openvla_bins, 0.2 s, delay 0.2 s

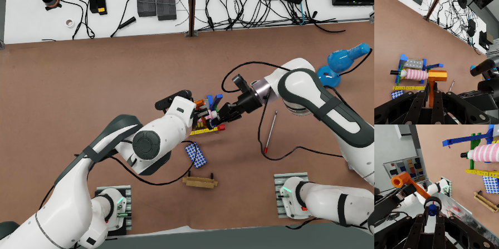R 112 -10 775, -78 52 36, 52 22 82, 20. L 44 -46 764, 39 -28 88, 84 -29 -46, 14. Camera 1203, 0 -14 -99

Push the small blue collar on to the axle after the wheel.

128 128 128 128 128 128 0 128 128 128 128 128 128 0
